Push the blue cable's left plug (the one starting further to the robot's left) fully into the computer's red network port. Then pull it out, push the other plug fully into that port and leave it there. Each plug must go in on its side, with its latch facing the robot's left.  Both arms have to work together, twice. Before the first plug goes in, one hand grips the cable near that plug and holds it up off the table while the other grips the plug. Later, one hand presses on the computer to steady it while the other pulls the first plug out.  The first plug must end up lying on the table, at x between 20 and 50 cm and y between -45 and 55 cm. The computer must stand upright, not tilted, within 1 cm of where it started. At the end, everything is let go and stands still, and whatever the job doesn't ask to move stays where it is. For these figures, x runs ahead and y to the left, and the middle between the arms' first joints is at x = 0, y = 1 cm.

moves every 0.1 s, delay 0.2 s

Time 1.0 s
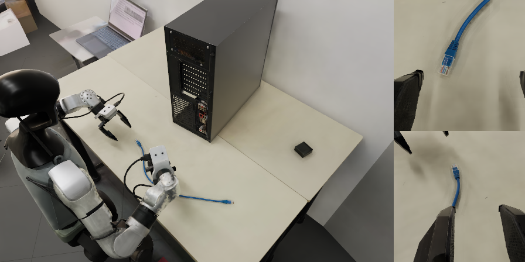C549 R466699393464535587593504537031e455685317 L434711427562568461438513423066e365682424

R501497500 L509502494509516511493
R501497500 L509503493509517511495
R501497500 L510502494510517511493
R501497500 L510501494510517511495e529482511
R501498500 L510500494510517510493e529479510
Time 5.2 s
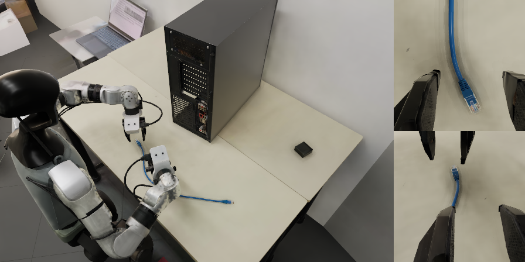C549 R466699393464534587593504537031e455685317 L447710419503595468401498485042e399662432

L502510497e504495499
L500510496
L501510496
L502509495
L502509496
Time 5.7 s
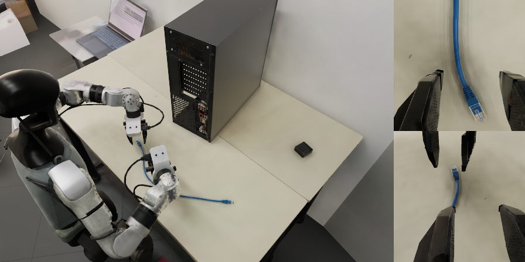C549 R466699393464534587593504537031e455685317 L448712417504595468401499484039e400662432

L501510497
L501510497501499501500
L501510497
L501510498501499501495
L501510497501499501495e504499498
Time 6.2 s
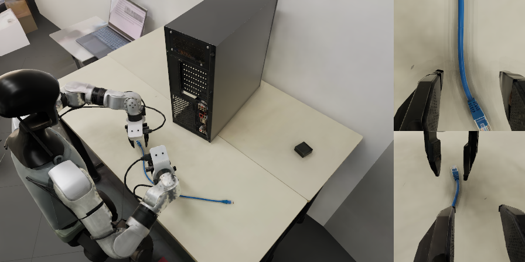C549 R466699393464534587593504537031e455685317 L449715415504595468401499484039e402663431

L501510498e504498498
L500510497
L501510496
L502508497
L501509496
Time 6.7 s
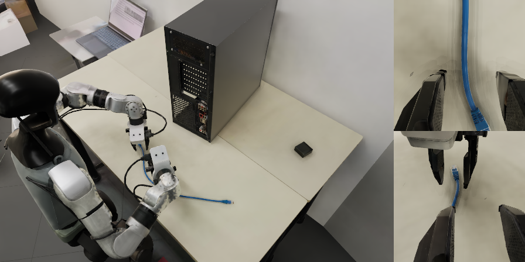C549 R466699393464534587593504537031e455685317 L450718414504595469401499483035e403663430

L501510496
L501510497
L501510498
L500511498
L500510498
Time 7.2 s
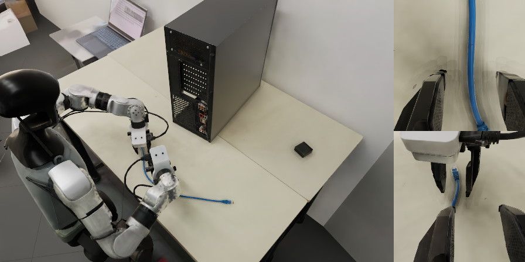C549 R466699393464534587593504537031e455685317 L452720412504595468401499483035e405664428

L499509498
L499510499
L499510499
L499510499
L498510500
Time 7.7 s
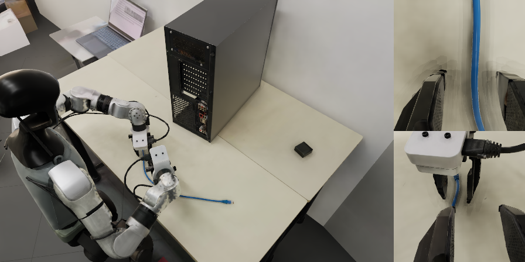C549 R466699393464534587593504537031e455685317 L452723411504595468402499483035e406666427

L498511499
L498510499
L498509499
L498508500
L500500500500500500500
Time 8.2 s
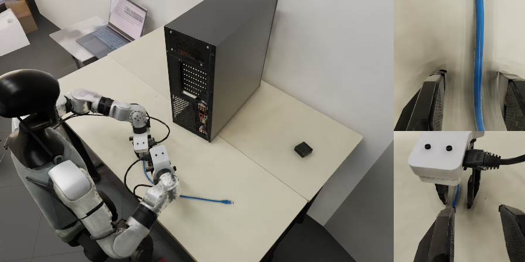C549 R466699393464534587593504537031e455685317 L453725411505595468401499483034e406667427

hold
hold
hold
hold
hold
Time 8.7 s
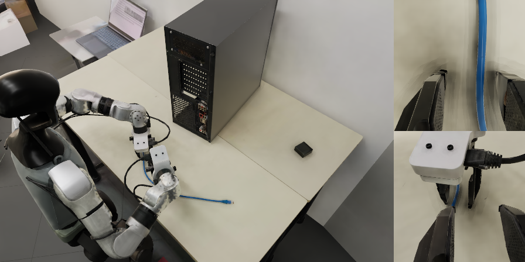C549 R466699393464534587593504537031e455685317 L453724411505595468402500483034e406667427

L499501500500500500466
L500501500500500500466
L500501500500500500480
hold
hold
hold
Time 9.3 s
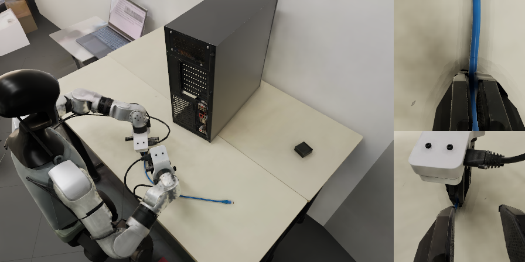C549 R466699393464534587593504537031e455685317 L453724411505595468402500483004e406666427

L500499500500501499496
L500497500501502498496
L500491501502505495496
L502485501503507492496
L504482502504509487496
L505482500505512485496
L506485500506514483496
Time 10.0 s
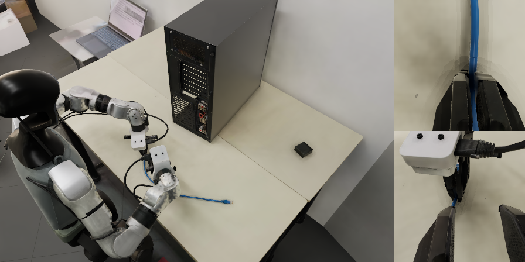C549 R466699393464534587593504537031e455685317 L453721412511595470401507488004e403665429

L506487499506515482496
R500500501500501501500 L507490500506515480496
R500500503 L506491500506516480496
R499500509498505504500 L505493500506516480496
R498500516497507507500 L505493500506516481496
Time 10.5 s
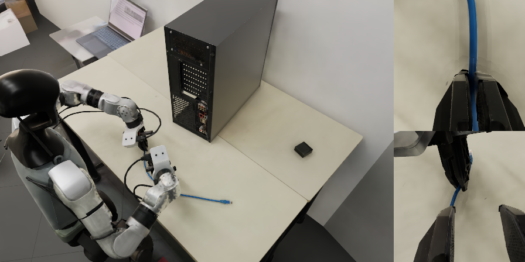C549 R466699393464534587593504537031e455686318 L455716413530592474406533509004e397662433

R495502524495511512500 L505494500506516481496
R494503530493513515500 L505493500506516481496
R493505533492515517500 L503494500506515481496
R492506534491515517500 L503494500506515481496
R492507531491514516500 L503494499506515483496
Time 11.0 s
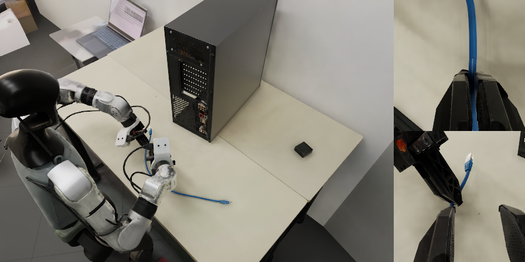C549 R467697404476534591596519519031e456689326 L457713414550583474423556532004e391662435

R493507527491512514500 L503495499505513485496
R494507521493510512500 L502496500504510488496
R497506517494509510500 L501497502504508489496
R497504514495507507500 L502497502503508490496
R496503512496505506500 L501497502503507491496
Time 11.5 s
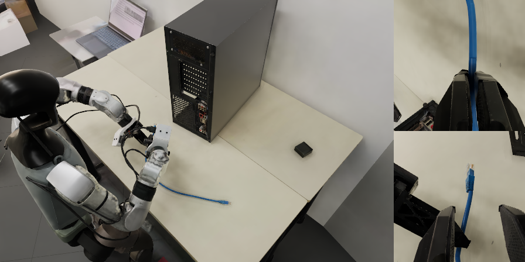C549 R465699416486538591592539498031e455693339 L458711414562573470444568548004e388662435

R496503510497503505500 L501498502502506493496
R496502509498502504500 L501498501502504494496
R496501509498502504500 L501498501502506492496
R495500509498502504500 L502497501503507490496
R494500508498501503500 L501497502503506491496
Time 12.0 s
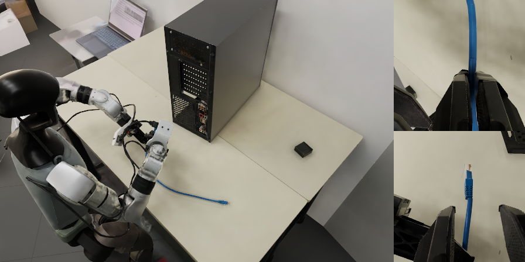C549 R465700420490541591589545489031e453694345 L459710414566566466457571555004e387662435

R495500505 L501498503502504493496
R494500503 L501498502501504495496
R494500502 L501498501501502497496
R494499502e503499498
R494499502e503499498
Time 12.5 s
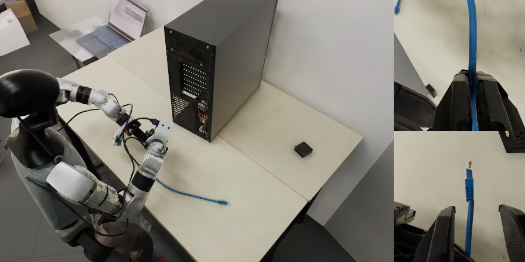C549 R465700422492543590587547486031e453694348 L459709415570561463468573561004e386663435

R493499503
R492501503
R493501503
R493501503
R493501502
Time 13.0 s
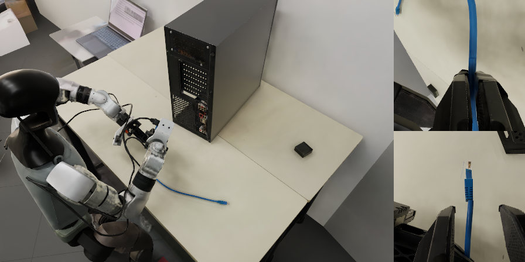C549 R466700422492542590587547486031e453694347 L459709415570561463469573561004e386663435

R493500502
R493500502
R493500502
R493500502
R493500502
R494500502
R496500501
R498500501
hold
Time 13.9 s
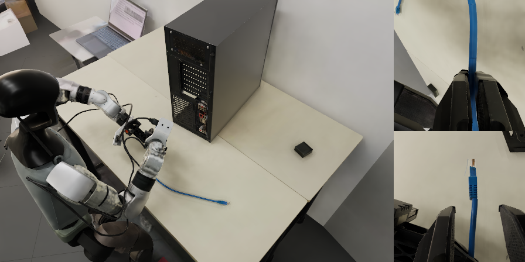C549 R464700422491543590587547487031e453694348 L459709415570561463469573561004e386663435

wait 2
R499500503
R499501505
R500504510500501499494
R500506514500501498494
R501505511
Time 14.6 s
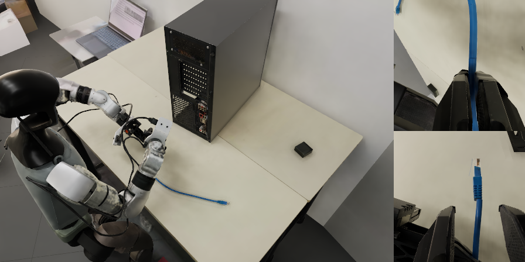C549 R464700423490542590587547488028e453694348 L459709415570561463469573561004e386663435

R501505510500501498500
R501505510
R500505511
R501503507
R501503506
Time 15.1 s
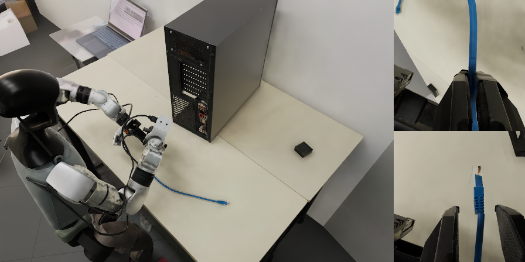C549 R463702428491542590588546487025e452694350 L459709415570561463469573561004e386663435

R501503507500501498500
R500503509
R500502507
R501502505
R501502504
